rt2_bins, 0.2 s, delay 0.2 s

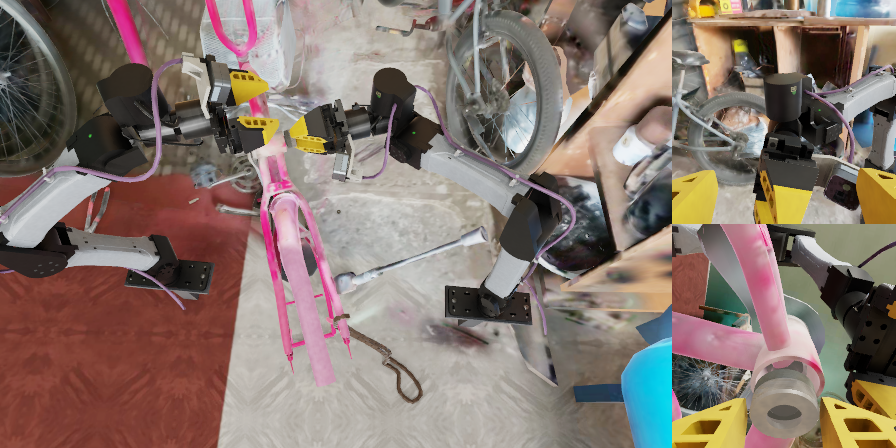R 174 73 586, -36 93 -1, -20 -7 98, 33. L 156 112 694, 36 -93 -1, -93 -36 0, 67. Camera -264 -29 1221, 40 2 -92, 9 -100 2

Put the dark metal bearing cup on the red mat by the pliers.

0 128 130 153 122 144 128 255 128 128 128 128 128 128 74
